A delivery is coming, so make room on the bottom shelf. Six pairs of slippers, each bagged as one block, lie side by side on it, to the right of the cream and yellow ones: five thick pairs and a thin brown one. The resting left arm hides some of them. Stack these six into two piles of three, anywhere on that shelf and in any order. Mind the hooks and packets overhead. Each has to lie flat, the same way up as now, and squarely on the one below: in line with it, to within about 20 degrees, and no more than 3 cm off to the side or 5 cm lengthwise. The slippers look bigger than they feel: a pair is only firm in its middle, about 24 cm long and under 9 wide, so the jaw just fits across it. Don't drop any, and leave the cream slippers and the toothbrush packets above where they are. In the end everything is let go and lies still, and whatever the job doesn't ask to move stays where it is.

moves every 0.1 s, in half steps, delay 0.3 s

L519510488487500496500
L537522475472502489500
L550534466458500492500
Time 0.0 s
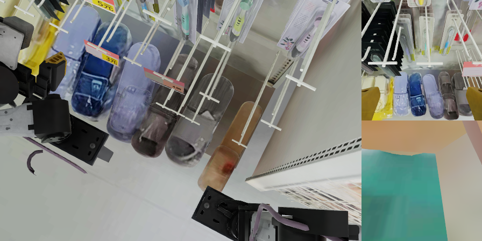C580 R626674269541555573586505449094 L432693322536555575590501456094

L557542462449496497500
L564544459446494500500
L568546457447492502500
L572544452455496505500
L576544450466500508500
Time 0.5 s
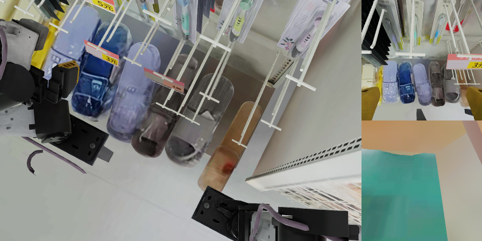C580 R626674269541555573586505449094 L438697318538568563590491456094

L562534459477496507500
L556530465487488505500
L559530461496494504500
L562534458499498507500
L559536461507496505500
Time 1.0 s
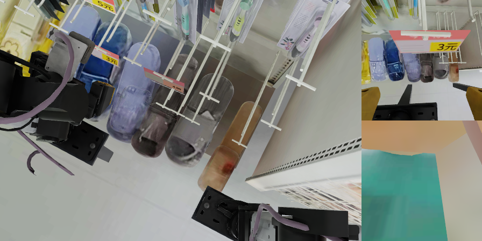C580 R626674269541555573586505449094 L452704309533583544588489455094

L557536462513498503500
L557538462517498503500
L538524478513496500500
L537528481513496495500
L544536476512498494500
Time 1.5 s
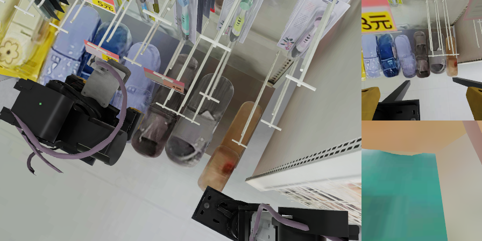C580 R626674269541555573586505449094 L465712298529585543587496450094

L552546469516500496500
L537540479515498499500
L533544486514498497500
L538548486512496492500
L540560482515496495500
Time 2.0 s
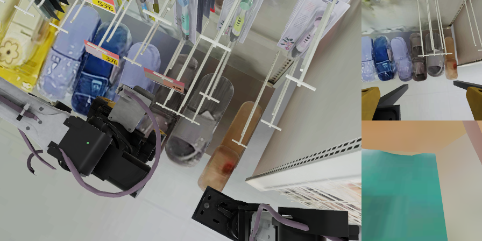C580 R626674269541555573586505449094 L474721291528583549586500449094

L529546490514498497500
L528550493512498494500
L535556494511496490500
L535568494513496491500
L522552500513496495500
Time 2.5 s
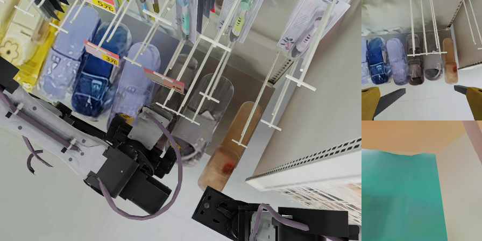C580 R626674269541555573586505449094 L482732286529580553587501450094

L518554504512498494500
L521562503511500490500
L520574503513500491500
L509552509513500495500
L505554511512500494500
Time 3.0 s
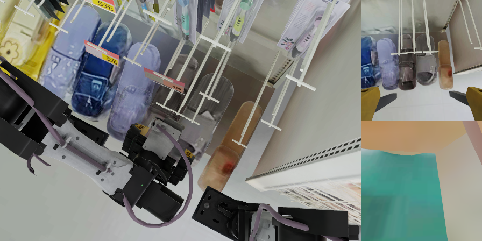C580 R626674269541555573586505449094 L489746283532577555588498452094

L509562509511502490500
L504572512513502491500
L495576516515502495500
L495576516515504495500
L493574517516504496500
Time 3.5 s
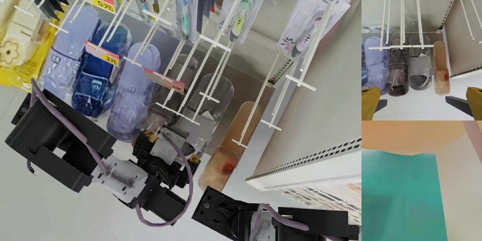C580 R626674269541555573586505449094 L493760283537574557587493452094

L490574521517504498500
L495576521517504498500
L497576520516504501500
L505574515514504502500
L515574512511506499500
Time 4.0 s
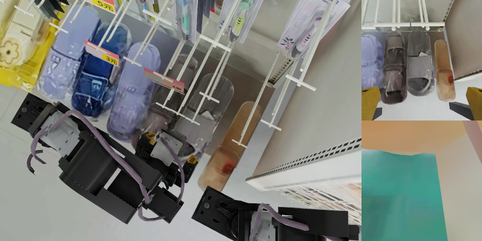C580 R626674269541555573586505449094 L492778285540570559586493450094

L515578512511506499500
L509556518511504504500
L509556522510504506500
L519564520505504506500
L517580520505506509500
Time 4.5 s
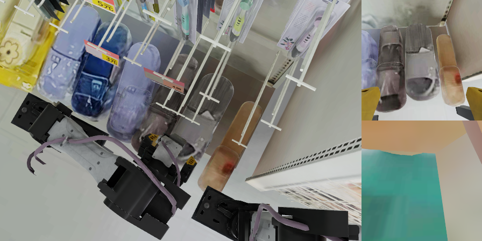C580 R626674269541555573586505449094 L493795286542568560585495447094

L506566521504504512500
L507566523499506516500
L514572527494506519500
L516584532491506522500
L505568527493506521500
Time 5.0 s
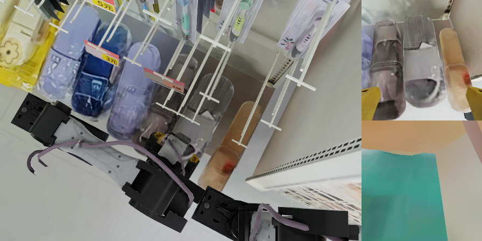C580 R626674269541555573586505449094 L496808289541569559584497446094

L505566529491506522500
L513570534487506522500
L518578545482502522500
L507560532488504520500
L509554527489504514500
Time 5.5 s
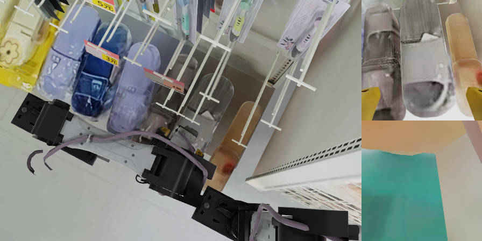C580 R626674269541555573586505449094 L499821294534577555584501446094

L511550526489502510500
L509550531491498509500
L502544530493496508500
L501536520495498507500
L501532515
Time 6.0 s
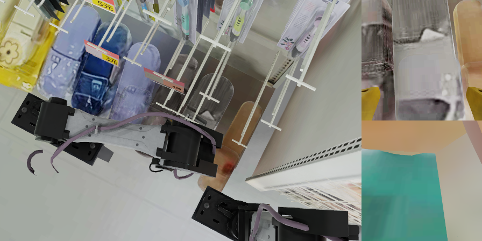C580 R626674269541555573586505449094 L503832301527584548585503448094

L504530512496500502500
L501528511
L500526509500498500500
L503524510
L505524511
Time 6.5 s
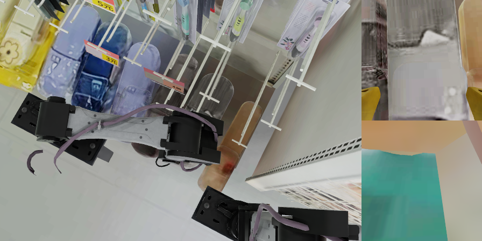C580 R626674269541555573586505449094 L505837304524586546586502450094

L501520511502498499500
L495516512
L489514510
L492510511
L494510510
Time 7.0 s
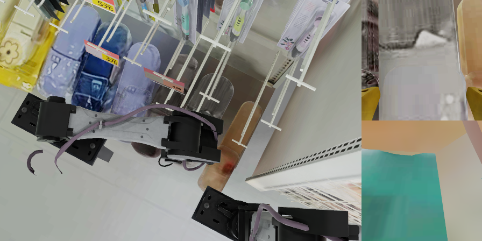C580 R626674269541555573586505449094 L507840304526585545587501450094

L496508509
L495506507
L498504505
L502502504
hold
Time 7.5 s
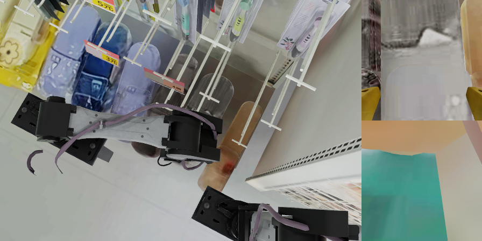C580 R626674269541555573586505449094 L506841305525586545587501450094

hold
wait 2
L499504503500496500500
L499508503501492502500
L501512502500492500500
L502512499499492498500
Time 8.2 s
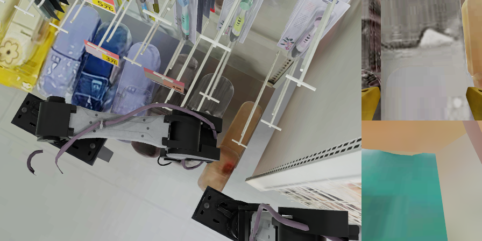C580 R626674269541555573586505449094 L506841305525585546587501450094

L498514501499494498500
L496516500
L496516500
L496518500
L496518500
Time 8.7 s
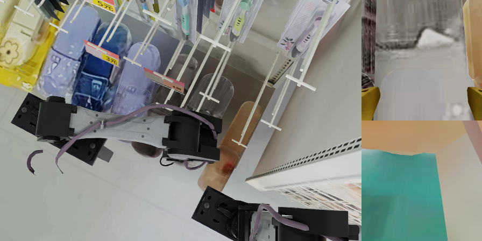C580 R626674269541555573586505449094 L508844305524585547588501452094

L496520500
L493522499
L496524500
L494524501
L496524500
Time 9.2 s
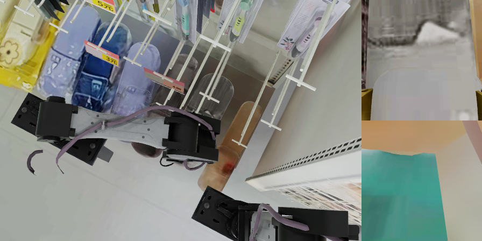C580 R626674269541555573586505449094 L507848305524585547588501452094

L496524500
L497524499
L498514501500496500476
L497506499500496500476
L497502499500496500485
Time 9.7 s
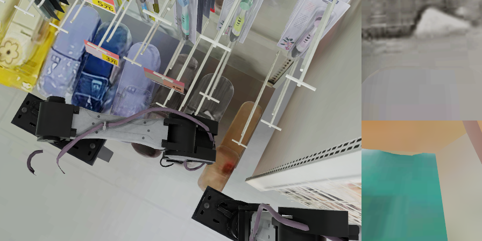C580 R626674269541555573586505449094 L507853305524585547588501452094

L497502499500496500488
L497502499500496500489
L497502499500496500490
L497502499500496500490
L533468503502496490490
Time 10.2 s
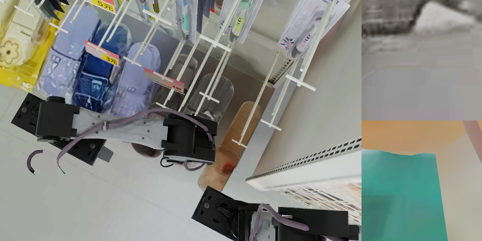C580 R626674269541555573586505449094 L507854305524585547588502452081

L568434506505494479490
L566414502509496482490
L571396498510498484490
L573386485512504487490
L571384476511508490490
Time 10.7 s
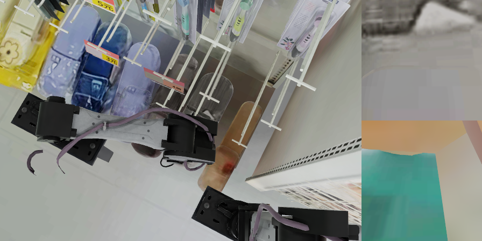C580 R626674269541555573586505449094 L507853306523585547588502453081

L580394459507512492490
L594402450505516493490
L601430447504516491490
L604452445503518492490
L603480446502516490490
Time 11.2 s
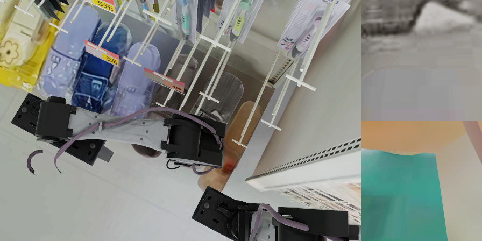C580 R626674269541555573586505449094 L513839302524584548587504450081

L595498448502516490490
L577514457504512489490
L551524463504512494490
L527528478504508496490
L522524486504506496490
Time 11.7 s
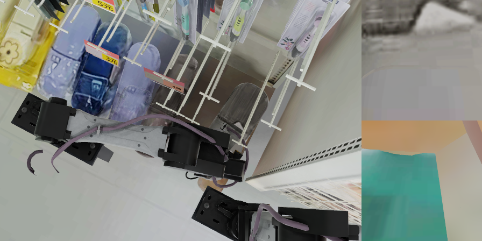C580 R626674269541555573586505449094 L530836293530584545583501444081

L509518487500506500490
L496512484498506505490
L501500484499506503514
L504500485498506501514
L504498485500506500510
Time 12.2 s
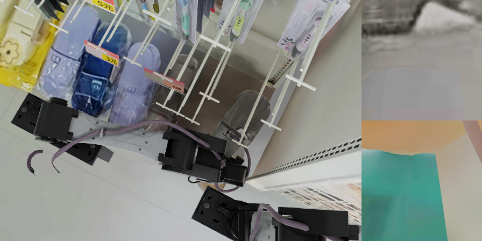C580 R626674269541555573586505449094 L531845291530584544581501442081

L504498485500506500500
L504498487500506500500
L504498485500506500500
L529476483497506495500
L555454481496504488500
L554440484496502488500
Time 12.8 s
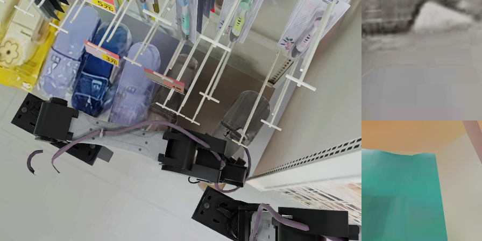C580 R626674269541555573586505449094 L531845290530585544581502441093

L555424485496502488500
L538414492496502493500
L521414496498502496500
L511414499
L508416503497502499500
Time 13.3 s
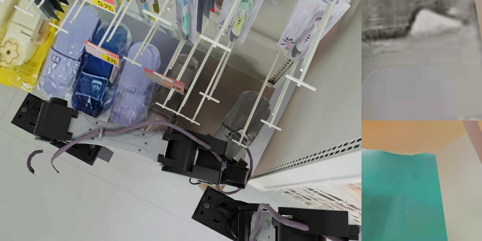C580 R626674269541555573586505449094 L532841289531584544580501440093

L510444502
L517468498
L513488498
L508496498497500499500
L504502500
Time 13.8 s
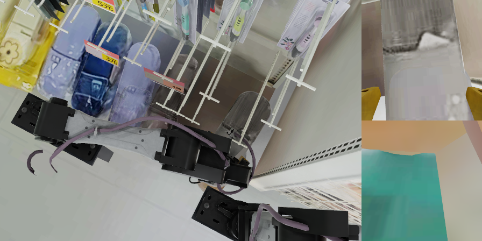C580 R626674269541555573586505449094 L532830290531584544579503439093

L504508498
L502510499
L498510501
L496506502
hold
